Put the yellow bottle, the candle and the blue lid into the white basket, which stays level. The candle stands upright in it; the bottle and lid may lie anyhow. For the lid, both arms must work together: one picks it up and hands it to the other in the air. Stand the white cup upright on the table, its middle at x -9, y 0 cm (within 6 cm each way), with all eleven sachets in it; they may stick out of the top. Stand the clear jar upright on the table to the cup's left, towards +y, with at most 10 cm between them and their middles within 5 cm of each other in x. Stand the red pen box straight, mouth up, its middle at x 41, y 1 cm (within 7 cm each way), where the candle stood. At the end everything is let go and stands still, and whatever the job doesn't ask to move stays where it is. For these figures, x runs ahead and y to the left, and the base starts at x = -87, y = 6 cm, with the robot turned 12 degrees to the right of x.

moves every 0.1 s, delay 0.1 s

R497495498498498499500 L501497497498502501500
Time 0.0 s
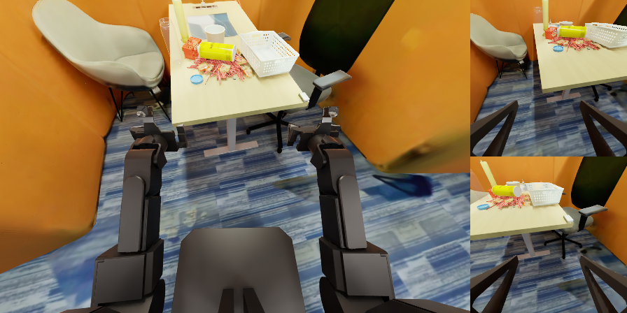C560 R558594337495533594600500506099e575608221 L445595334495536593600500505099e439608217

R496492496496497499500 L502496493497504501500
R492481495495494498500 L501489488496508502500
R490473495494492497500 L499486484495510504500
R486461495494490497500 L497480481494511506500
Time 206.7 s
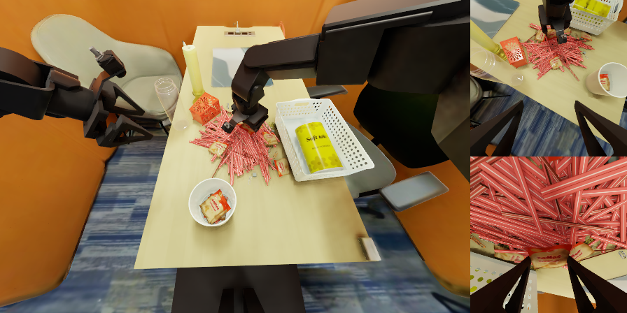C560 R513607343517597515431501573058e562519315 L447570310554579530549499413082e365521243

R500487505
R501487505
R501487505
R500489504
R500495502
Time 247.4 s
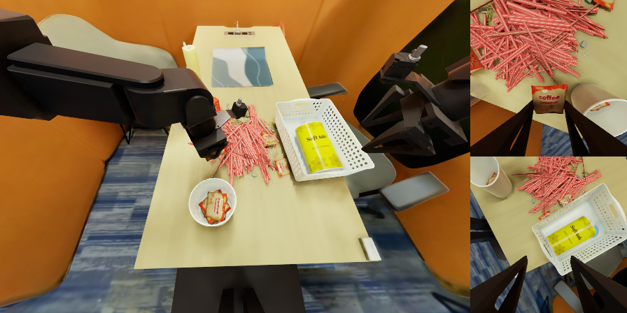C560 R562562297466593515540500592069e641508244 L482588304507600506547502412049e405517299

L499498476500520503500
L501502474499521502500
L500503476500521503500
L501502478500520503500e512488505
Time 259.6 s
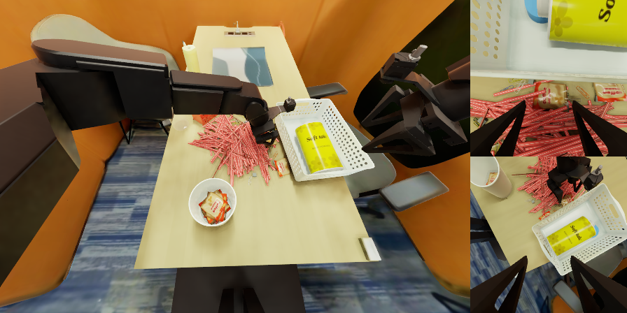C560 R562562297466593515540500592069e641508244 L527608333544590508518500402074e437536310

L500508499e502508499
L501509499
L502506498
hold
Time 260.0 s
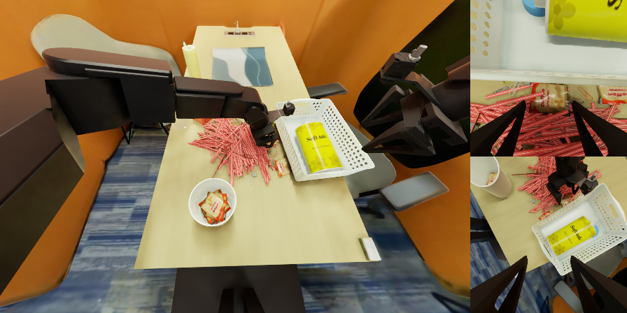C560 R562562297466593515540500592069e641508244 L528611333543590508518500402074e437538310

hold
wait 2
L499500500500500501495
L499500500500500501495
L500500501500500500495
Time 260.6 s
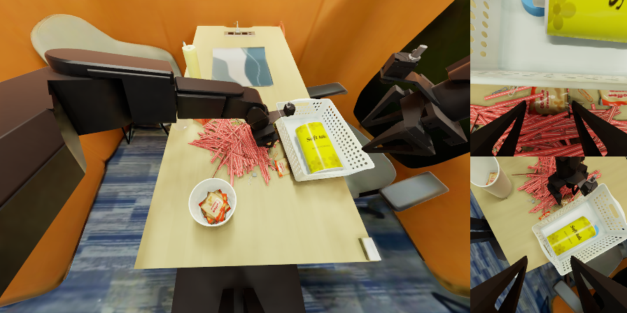C560 R562562297466593515540500592069e641508244 L528611333543590508518500402071e438538310

L500500500500501500495
L500500500500500500495
L500499500500500500495
L500499499500501500495
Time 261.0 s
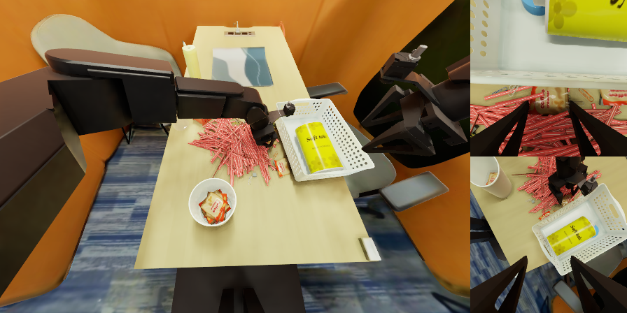C560 R562562297466593515540500592069e641508244 L528611333543590507517500402063e438538310

L500499500500500500495
L500499500500500500495
L500500499500500500495
L500499499500500500495
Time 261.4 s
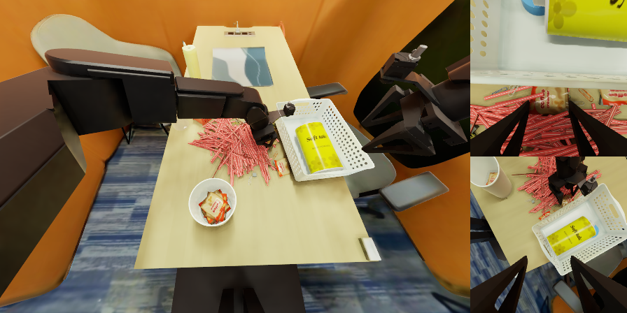C560 R562562297466593515540500592069e641508244 L528611333543590507517500402061e438538310

L500499499500500500508
hold
hold
hold
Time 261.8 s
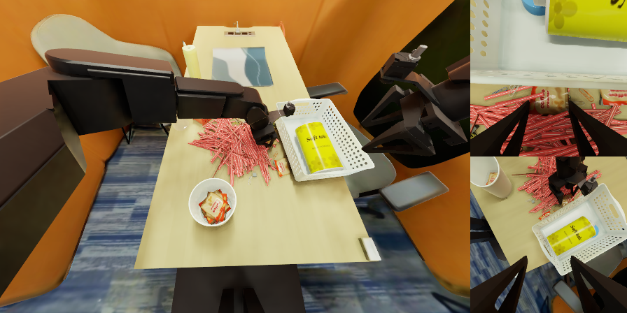C560 R562562297466593515540500592069e641508244 L528611333543590507517500402061e438538310

L500499500501500496500
L500499500501500493500
L497500500501500492500
L495502501500499492500
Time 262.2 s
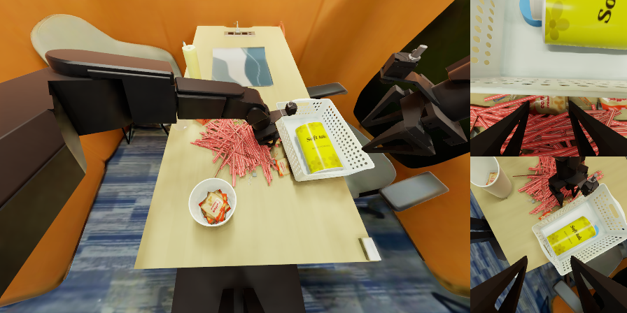C560 R562562297466593515540500592069e641508244 L531610332550586509515501401061e437539310

L493502503500498495500
L496501504500498497500
L499500503
L499501503
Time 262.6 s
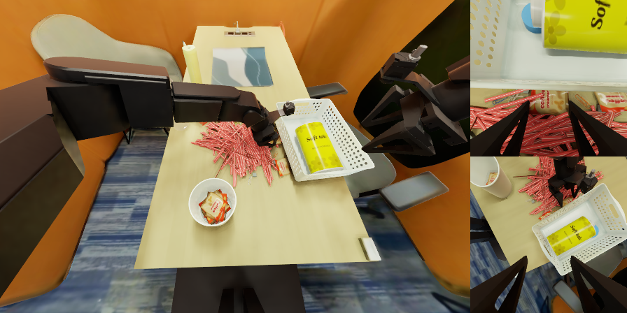C560 R562562297466593515540500592069e641508244 L531610332555583509516501401061e435540309

L499500503
L498498503
L496495504
L496493503
L494489502
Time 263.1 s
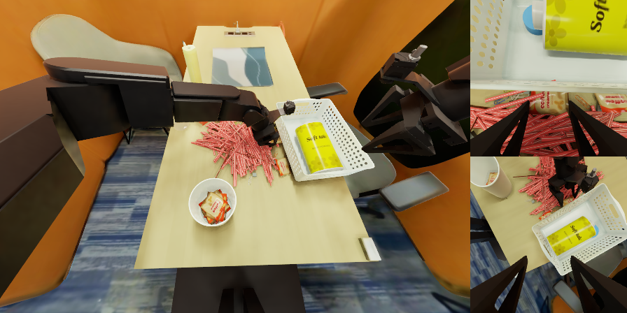C560 R562562297466593515540500592069e641508244 L531610333554583509516501401061e435540309

L492486499
L487481501
L482478505
L481476506
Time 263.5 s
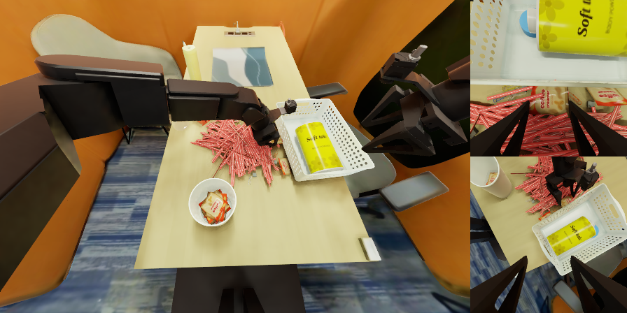C560 R562562297466593515540500592069e641508244 L530606330555583508515499401061e433539309

L481476504e477492495
L483477503e479494495
L484479503
L488489502
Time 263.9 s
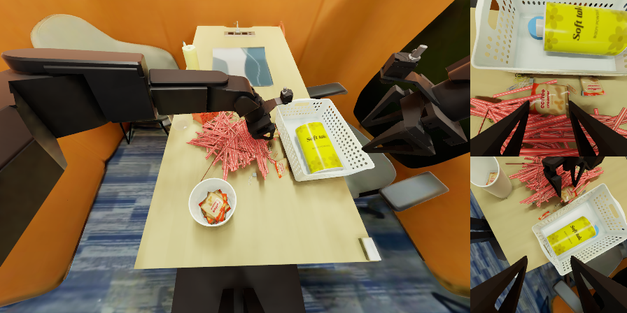C560 R562562297466593515540500592069e641508244 L525598330555583508516499401061e427536308

L492492504
L494495505
L494495505
L494495505
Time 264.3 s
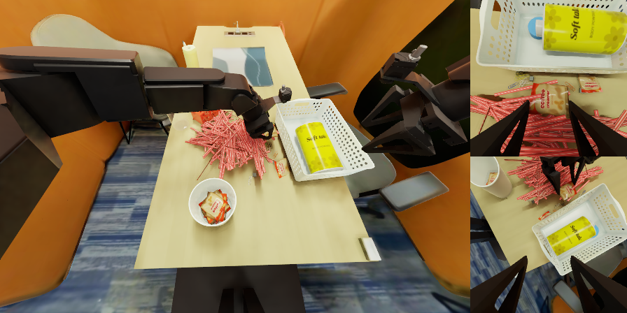C560 R562562297466593515540500592069e641508244 L524597330555583509516500401061e425535307

L495496505
L497498503
hold
hold
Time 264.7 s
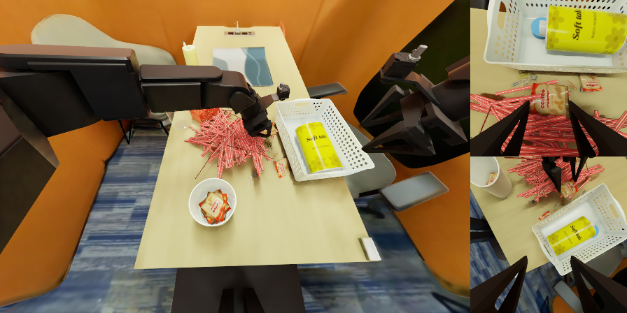C560 R562562297466593515540500592069e641508244 L523596331555583509517500401061e424535307

L503505501
L507511502
L511519502
L514524503
L518528497
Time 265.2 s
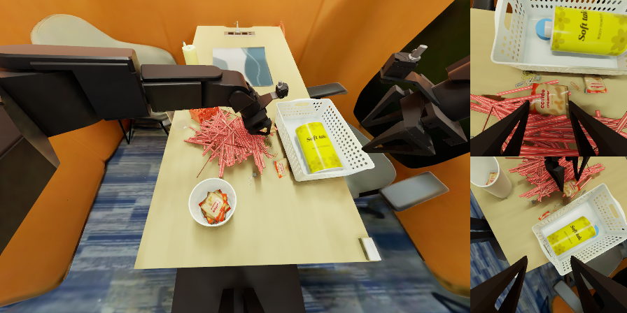C560 R562562297466593515540500592069e641508244 L523597334555582511519501402061e425535307

L517526494
L512520496
L511517498
L511517497
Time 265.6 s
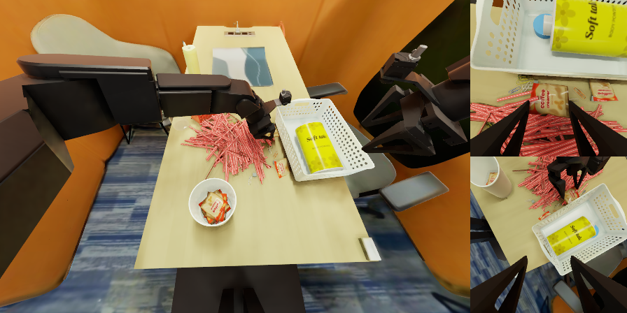C560 R562562297466593515540500592069e641508244 L527603334555583511519500402061e430539308

L511518495
L509516494
L507516494
L507516494
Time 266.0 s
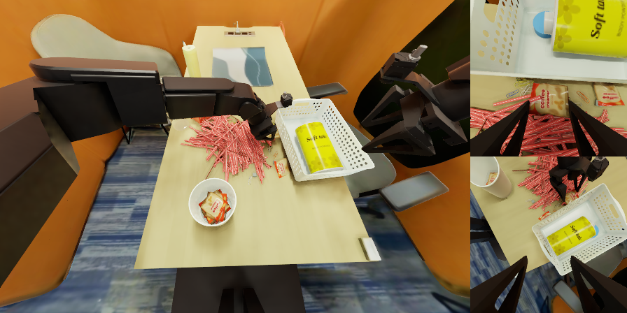C560 R562562297466593515540500592069e641508244 L529605335555583511519500402061e432540309

L506516493
L506515493
L506513494
L506512494
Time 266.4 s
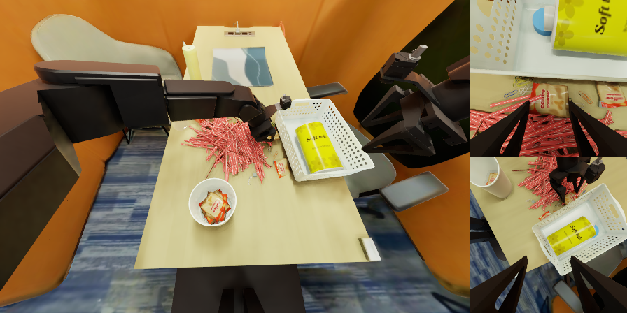C560 R562562297466593515540500592069e641508244 L529607335555583511519500402061e432541308

L506511494
L506510494
L506510494
L505508494
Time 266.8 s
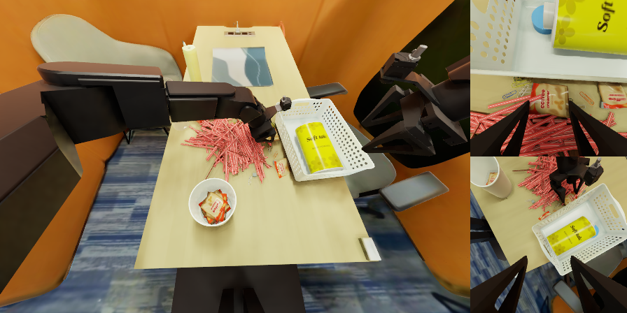C560 R562562297466593515540500592069e641508244 L529609335555583511518500402061e433541309

L503504497
L501502498
Le499505499
hold
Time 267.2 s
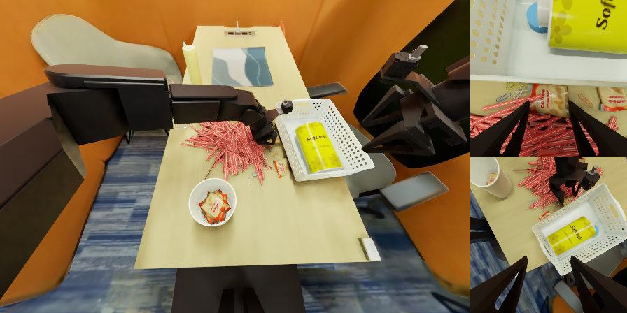C560 R562562297466593515540500592069e641508244 L530611334554583510517501402061e434543308

hold
L501497502
L501496502
L501497502
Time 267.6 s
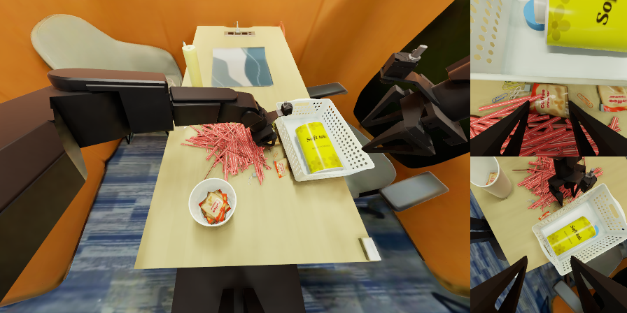C560 R562562297466593515540500592069e641508244 L530611333555583509517500402061e434544308

L500497501
L500498501
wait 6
L500497502
L499494503
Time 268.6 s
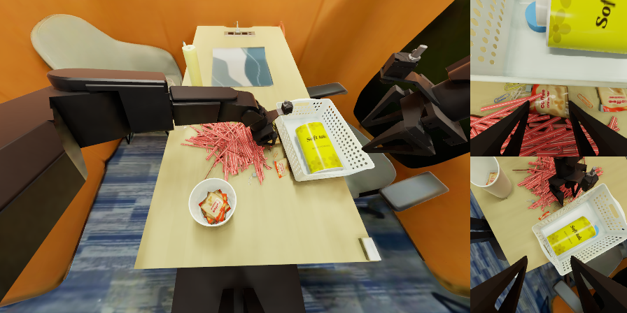C560 R562562297466593515540500592069e641508244 L530610333555583510517500402061e434544308

L499492503
L499490502
L498487497
L496485492
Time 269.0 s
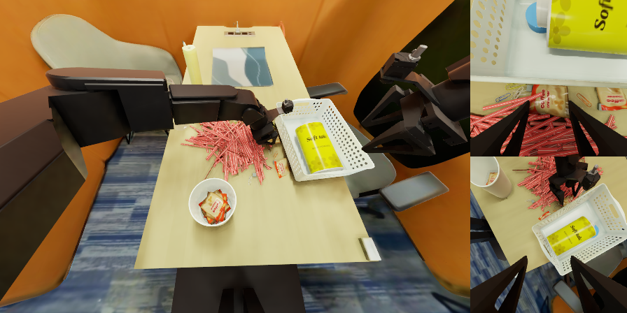C560 R562562297466593515540500592069e641508244 L530609334554584510518500402061e433543308

L495485483
L489485483
L482482484
L480477484
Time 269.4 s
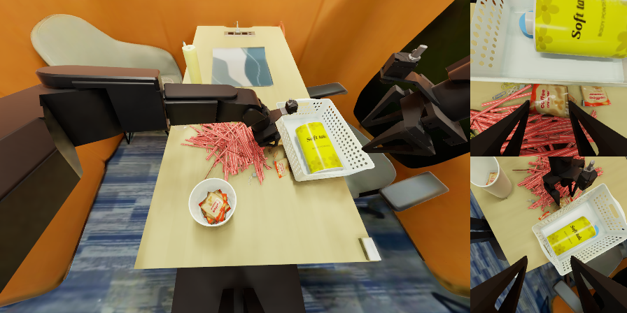C560 R562562297466593515540500592069e641508244 L529604327554583509517500401061e430541308

L481475488
L482477492
L487485497e484497495
L491493499e490501496
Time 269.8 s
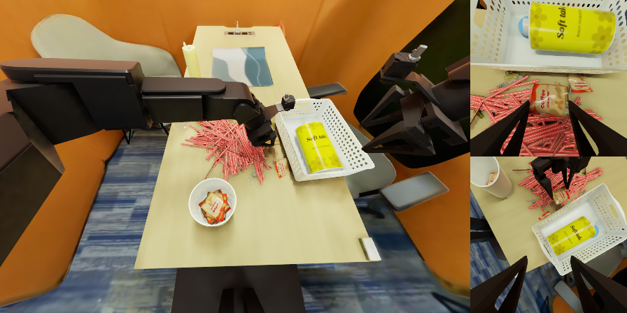C560 R562562297466593515540500592069e641508244 L524596323554583509517500401061e424539306

L495498500
L494502499
L494502499
L494502499
L495502499
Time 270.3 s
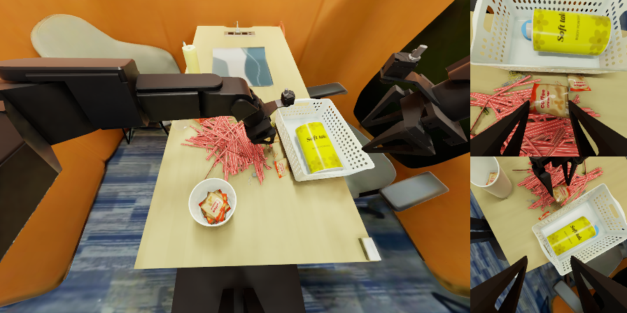C560 R562562297466593515540500592069e641508244 L524595324555583509517500401061e422539306

L497502500
L499502500
L499501500
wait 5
L496498495500502502500
L492495491501503503500
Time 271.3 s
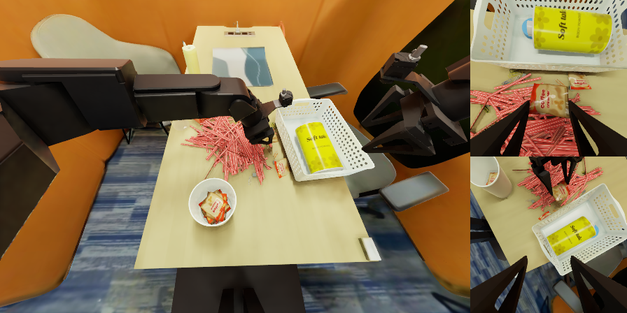C560 R562562297466593515540500592069e641508244 L523595323555583509517500401061e421538305

L487489484501506505500
L484485479502508507500
L482479477503509508495
L481478473503511508495
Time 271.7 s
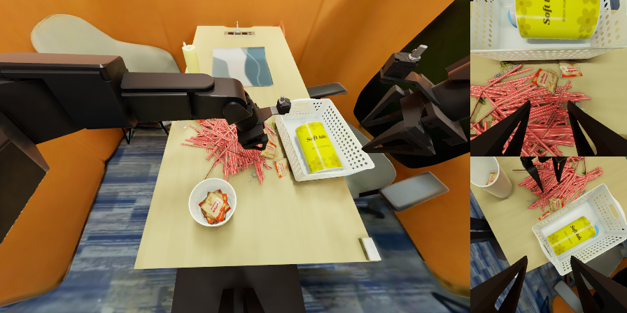C560 R562562297466593515540500592069e641508244 L516593315546589506508502400057e418535305

L500500500500500500500
L500500500500500500500
L496502501500500503500
L501496495
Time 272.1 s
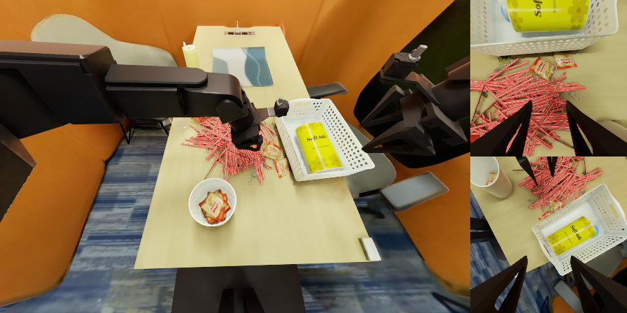C560 R562562297466593515540500592069e641508244 L513592313543590505504503400054e416532304

L502497498
L502497500
L502497500
L502497500
L502497500
L502497500
L501497500
L501498500
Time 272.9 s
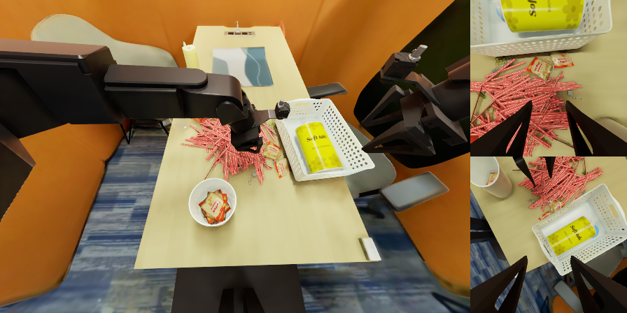C560 R562562297466593515540500592069e641508244 L513591313543590505504503400054e416532304

hold
hold
hold
L501500503499502500521
L503500505499505500521
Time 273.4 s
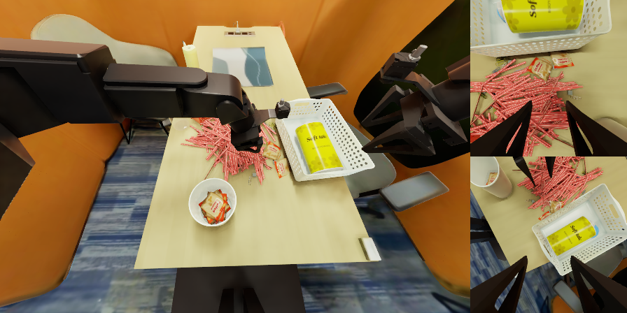C560 R562562297466593515540500592069e641508244 L513591312544590504502503400058e416531305

L505500514499507501512
L508500518499509501500
L512499523499511501500
L512499525498513501500
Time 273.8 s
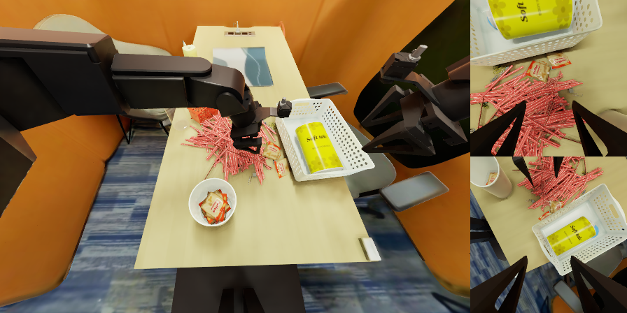C560 R562562297466593515540500592069e641508244 L515591315543590494484501401074e420529306

L509500522499506501500
L509503520499504500500
L509506513498508500500
L511507516499506501500
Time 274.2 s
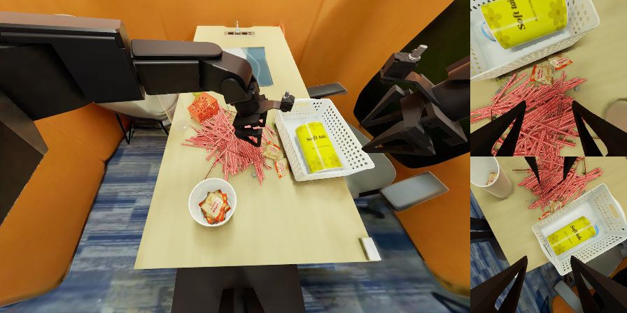C560 R562562297466593515540500592069e641508244 L517591319542590487472499404074e426527309

L510506515500505501500
L507506513501504501500
L507505511501503501500
L506504508500503500500
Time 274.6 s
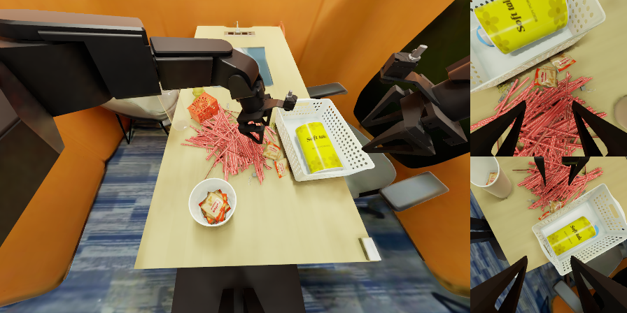C560 R562562297466593515540500592069e641508244 L520593323540590482462498407074e433527310

L506505507500502500500e510507502
L506507506501502501500
L508506503
L507506500
